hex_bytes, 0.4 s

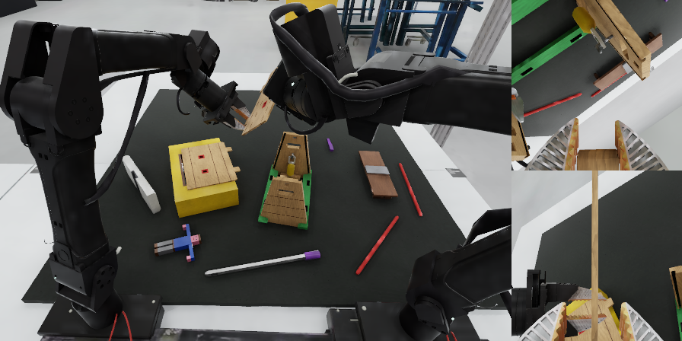R 56 220 493, -16 34 93, 83 55 -6, 27. L -24 351 591, 71 70 10, 39 -50 78, 19. Camera 563, 0 65 76, 100 0 0

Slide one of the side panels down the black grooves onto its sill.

7FA8018047F88067FFB1F800800800800800800FFF
